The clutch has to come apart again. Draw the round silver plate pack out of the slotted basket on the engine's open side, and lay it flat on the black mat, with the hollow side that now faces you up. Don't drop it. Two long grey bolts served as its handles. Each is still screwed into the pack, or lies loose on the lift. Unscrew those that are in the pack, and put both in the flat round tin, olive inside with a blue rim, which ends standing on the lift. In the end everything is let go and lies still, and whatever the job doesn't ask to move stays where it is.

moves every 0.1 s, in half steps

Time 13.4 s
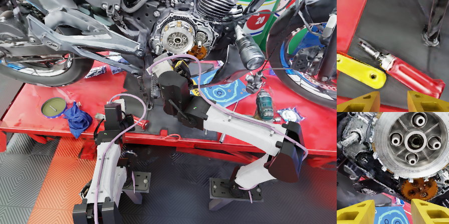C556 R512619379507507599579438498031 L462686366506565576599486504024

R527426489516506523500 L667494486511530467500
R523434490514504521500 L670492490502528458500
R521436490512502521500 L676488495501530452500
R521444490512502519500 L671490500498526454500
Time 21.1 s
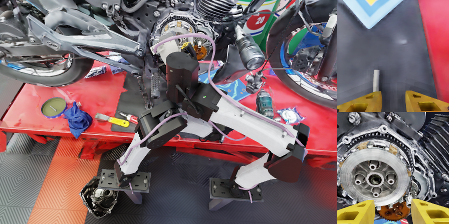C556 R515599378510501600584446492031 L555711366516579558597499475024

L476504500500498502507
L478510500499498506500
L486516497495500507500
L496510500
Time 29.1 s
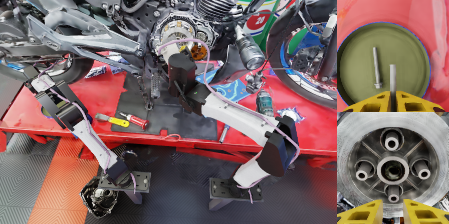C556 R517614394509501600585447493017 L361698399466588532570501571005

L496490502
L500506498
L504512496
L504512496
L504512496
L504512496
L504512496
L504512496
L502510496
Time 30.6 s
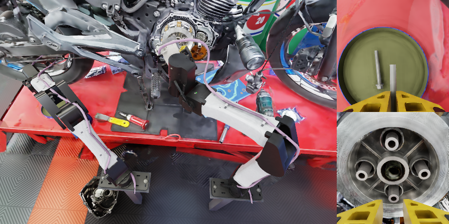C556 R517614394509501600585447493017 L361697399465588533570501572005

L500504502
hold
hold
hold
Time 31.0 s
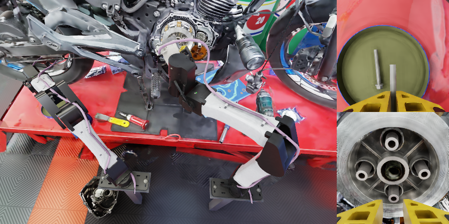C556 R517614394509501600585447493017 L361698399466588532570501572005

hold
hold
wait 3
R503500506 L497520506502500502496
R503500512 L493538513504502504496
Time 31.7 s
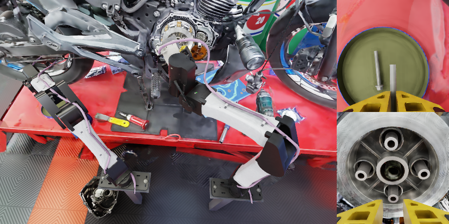C556 R517614394509501600585447493017 L360698400465588533570501572005

R502498518 L488556519507502505496
R496498518 L488568521507502507496
R496500518 L495564515502502502496
R498502518 L501550508500502500496
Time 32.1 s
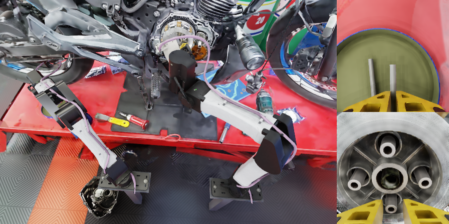C556 R517614397510501599585447492017 L359706401464587534570501572005

R499504512 L505536506500502498496
R497502506 L506532503498502498496
R498502504500498498483 L508526501
R500502502500500500483 L508522501
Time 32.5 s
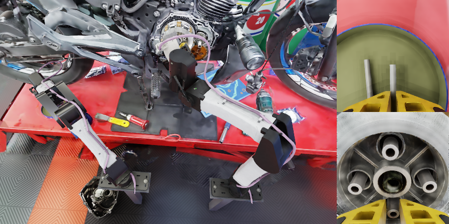C556 R517614398509501600585447493011 L358711401465588533570501572005

R500502502500500500490 L508512503
R502502502500500500490 L506510503
R500502502500500500490 L506510503
L506510503500502500514
L506510501500502500513
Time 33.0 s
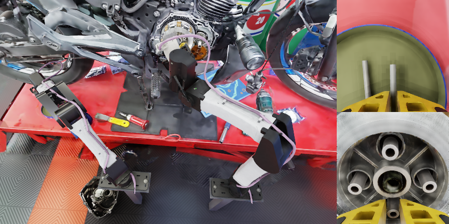C556 R517614398509501600585447493011 L359711402465588533570501571011

L506510499500500498510
L506510497
L502504498
hold
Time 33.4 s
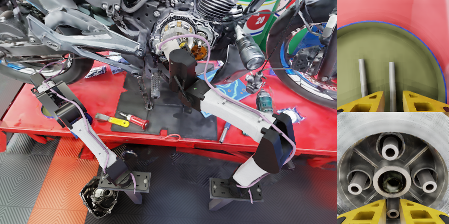C556 R517614398509501600585447493011 L359712402465588533570501571016

L500490500500500502500
L498478502502500504500
L505458493500500502500
L515440487500500500500
L522406480
L526370475
L519356484507500505500
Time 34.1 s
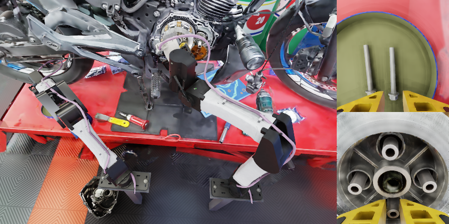C556 R517614398509501600585447493011 L362705399467589532570501571016

L511362491509500507500
L506400495507500507500
L504432498505500506500
L504452498
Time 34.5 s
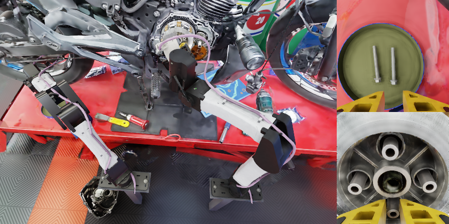C556 R517614398509501600585447493011 L363696398466588533570501571016

L502454500
L500452500504500504500
L498454502507500505500
L496458504507500505500
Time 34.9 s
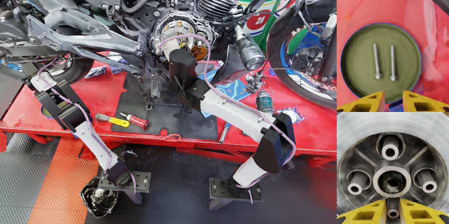C556 R517614398509501600585447493011 L363693398466588533570501571016

L496474502
L498494502
L500508500
L502512498
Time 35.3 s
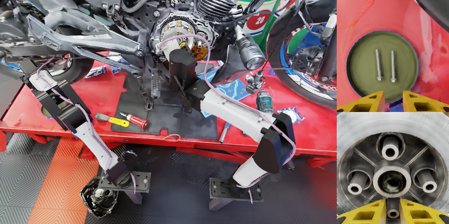C556 R517614398509501600585447493011 L363688398463586535570501571016

L500512498
L500510498
L500510498
L500510498
L500510498
L500510498
L500510498
R500500482 L500510500
R499500464 L500510498
R501504446498502498490 L500510498
R505508431495506494490 L500510500
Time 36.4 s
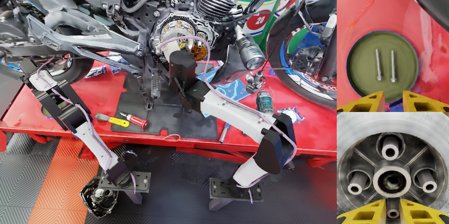C556 R517614396509500600585448492011 L363688398463586535570501571016

R506512415491504491490 L500510500
R507514411489502487490 L500508500
R510520391482492482490 L500508498
R512524372476484478490
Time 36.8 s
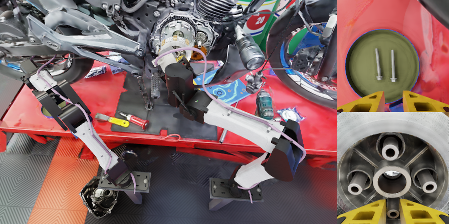C556 R515622384506510599578437501011 L363689398464587535570501571016

R536502352469464491490
R567466339467454509490
R601450338460448526490
R615458342455446530490
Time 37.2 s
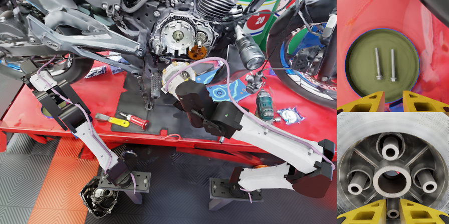C556 R522626362482534592566435537011 L363690398464587535570501571016

R609494363450454527490
R597522382448460521490
R578550410449472515490
R562564432453478511490
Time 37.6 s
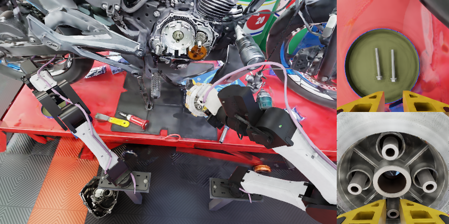C556 R541636346469561573562455564011 L363690398464587535570501571016

R546576459462484506490
R536586478468484501490
R524590502480490498490
R516586523489496495490
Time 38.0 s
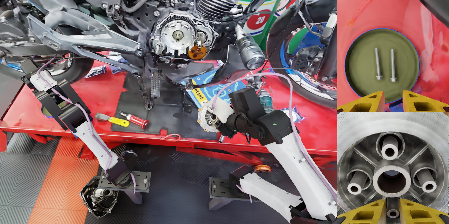C556 R553658343477582553563471572011 L363690398464587535570501571016

R504582540495498494490
R496576559500500496490
R491562575500502498490
R488552584500502498490
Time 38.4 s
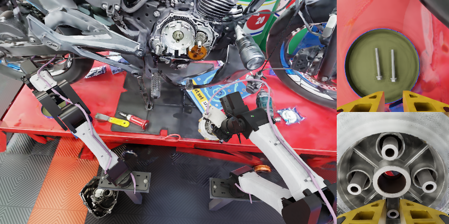C556 R556678346487592536563479575011 L363690398464587535570501571016

R483546590494500497490
R479546590487500495490
R478542581485498495490
R475528575489498495490
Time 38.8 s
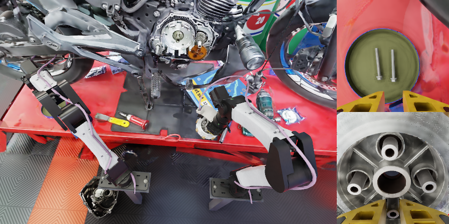C556 R556694355495598517564490576011 L363690398464587535570501571016

R474510569498496498490
R474504559498496498490
R476508544496496496490
R479516532489496495490
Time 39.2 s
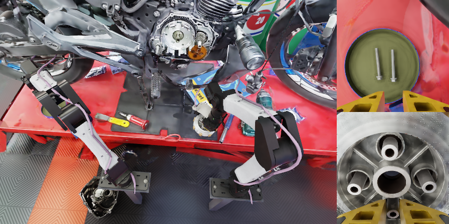C556 R555699361497599510564494576011 L363690398464587535570501571016

R500500500500500500490
R500500500500500500490
R497472510515500505490
R496470504510498503490
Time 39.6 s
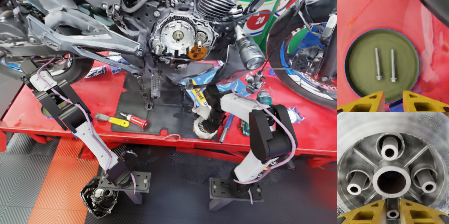C556 R555704361499600506565496576011 L363690398464587535570501571016

R496470498508498503490
R496470498508498501490
R494474499506518503490
R494480501504540504490
R492486503504542504490
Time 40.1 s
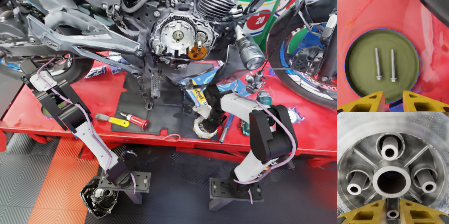C556 R555704361499600506572497569011 L363690398464587535570501571016

R492490503506538503490
R494492503506524501490
R496496500504514502490
R498494496502508500490
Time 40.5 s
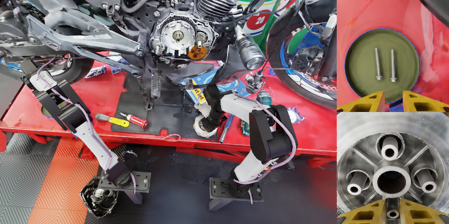C556 R555704361498600508580497560011 L363690398464587535570501571016

R497494494
R497494492
R497492492
R497492492
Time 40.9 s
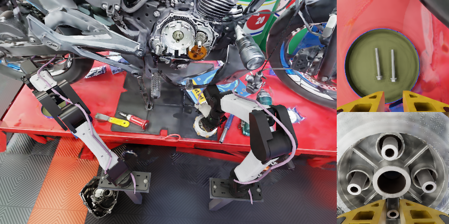C556 R555704362498600508581497558011 L363690398464587535570501571016

R497492492
R499492492
R499494492
R499494494
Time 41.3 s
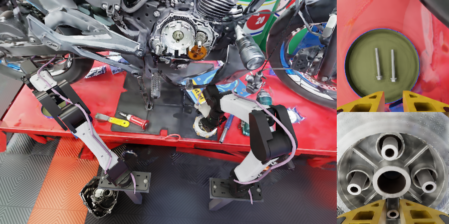C556 R555704361499600508582497558011 L363690398464587535570501571016

R502494496
R502494496
R502496498
hold
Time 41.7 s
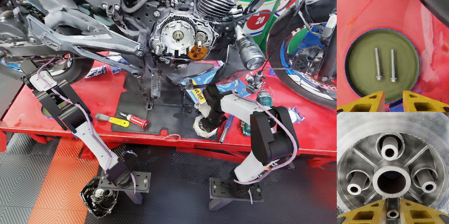C556 R554703361499600508581496558011 L363690398464587535570501571016

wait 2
R500508500
R500514502496498498490
R500518504
R501522506
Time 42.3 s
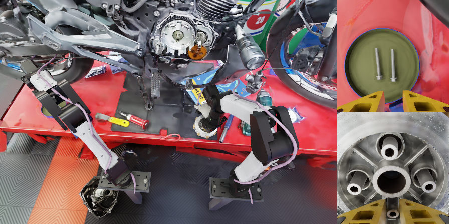C556 R555704360499600508581496558011 L363690398464587535570501571016

R501524506494500499490
R501528506494500499490
R502524504
R501516506
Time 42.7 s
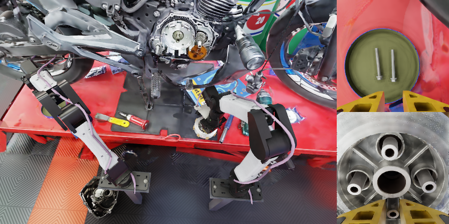C556 R555706360499600506581497558011 L363690398464587535570501571016

R501512506
R502512504
R502512504
R502512504
R500512504
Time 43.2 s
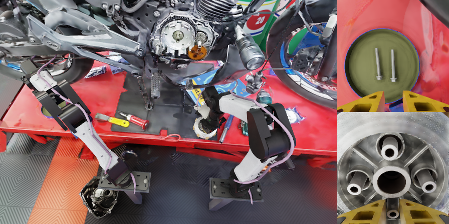C556 R555706360499600506581497558011 L363690398464587535570501571016

R500508502
R500506502
R500506502
R500506502
R500506502
R500506502
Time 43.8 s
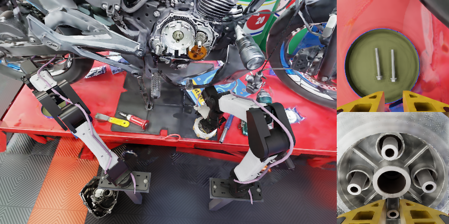C556 R555706360500600505581497558011 L363690398464587535570501571016

R500506502
R500506502
R500504502
R500506502
R500506502
R500508502
R500510502498498500490
R500510502
R500510502
R502510502500500500514
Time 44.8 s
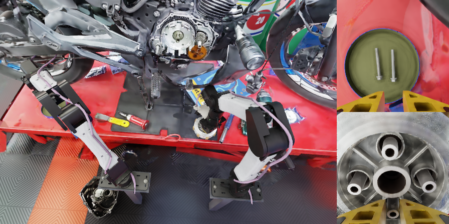C556 R555707361500600504581498559011 L363690398464587535570501571016

R502510502500500500505
R502508498
R507502489
R507500485496502496500
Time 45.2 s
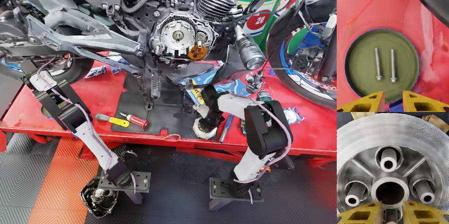C556 R554708363498600506580498559016 L363690398464587535570501571016

R507498485494502497500
R507498485494502499500
R505488489500502500500
R504476496506502501500
R503472492512502503500
R503468490519500506500
R504466480521500506500
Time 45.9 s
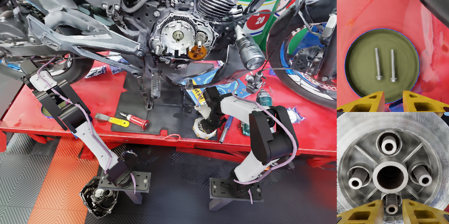C556 R555705360498599511581496559016 L363690398464587535570501571016

R506462475521500508500
R507448465525498510500
R510436455529498511500
R508426459533496511500
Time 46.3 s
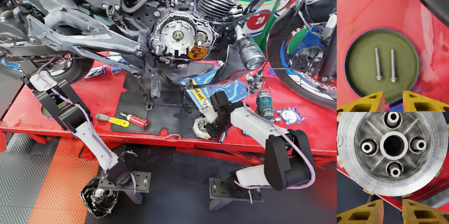C556 R557697354494597525581491558016 L363690398464587535570501571016

R505426467533496511500
R500454482521496508500
R499480488508496503500
R497500492
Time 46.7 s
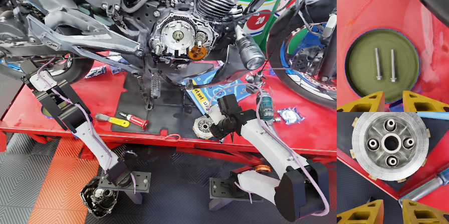C556 R558690352490593537581486557016 L363690398464587535570501571016

R495502494
R496502496
R496500496
R496500498
R496500498
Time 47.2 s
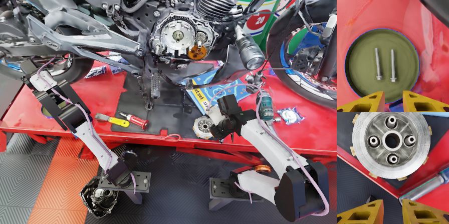C556 R558690351490593536581486557016 L363690398464587535570501571016

hold
hold
hold
hold
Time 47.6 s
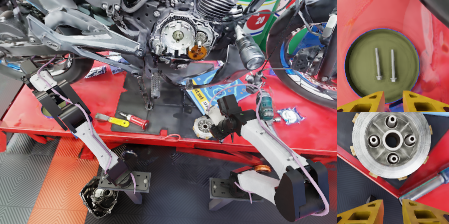C556 R558690351491593536581486557016 L363690398464587535570501571016

hold
hold
hold
hold
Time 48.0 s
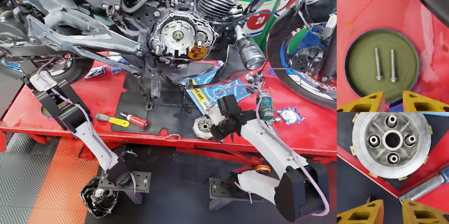C556 R558690351491593536581486557016 L363690398464587535570501571016

hold
hold
hold
hold
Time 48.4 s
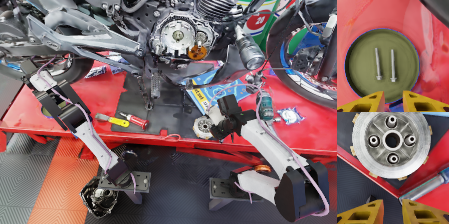C556 R558690351490593536581486557016 L363690398464587535570501571016

done
